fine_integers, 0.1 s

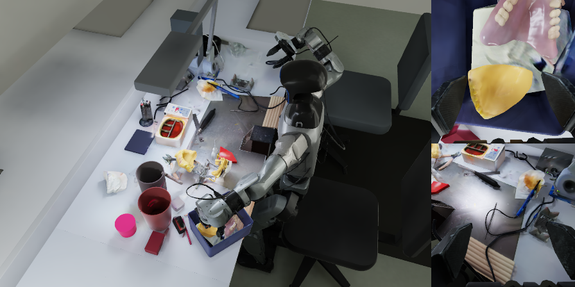R 167 -351 230, 70 40 -59, 48 -88 -3, 79. L 198 372 55, -3 -15 -99, -84 54 -6, 78. Camera 12 896 1125, 20 -62 -76, -95 -31 0
16676,-35112,23002,-25234,-6285,-12690,7936,19776,37196,5506,14564,-26676,1774,7843

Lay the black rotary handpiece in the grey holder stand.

17865,-33629,20494,-24944,-7442,-13400,7284,19931,37055,6845,14586,-26686,1857,7903
